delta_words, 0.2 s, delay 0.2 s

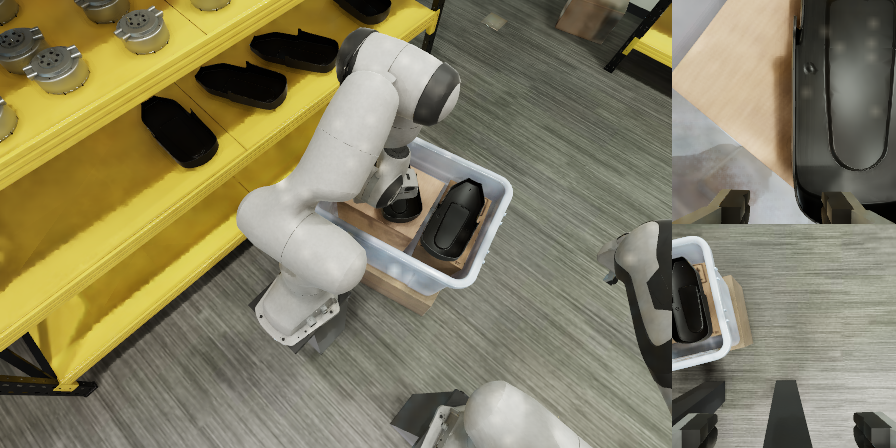R 525 646 163, -1 100 1, 72 1 -69, 78. L 151 1079 584, -2 100 -1, 99 2 13, 39. Camera 1377, 0 91 42, 100 0 0

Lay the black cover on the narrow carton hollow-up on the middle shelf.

R right 0 L right 5 down 49 away 8 tipaway 2 cw 1 close 1
